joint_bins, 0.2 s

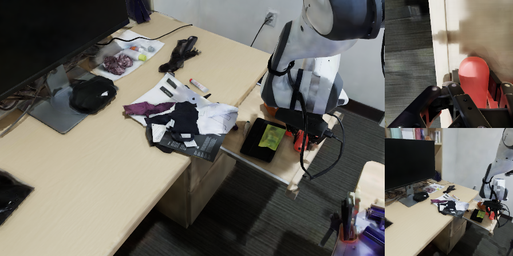R joints -28 51 -18 -120 39 161 21, 296 -409 -59, -9 2 -100, 99 -14 -9, 39. Camera 238 341 763, 35 -57 -75, -85 -52 0

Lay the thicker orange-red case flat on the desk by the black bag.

130 123 125 125 127 126 129 1
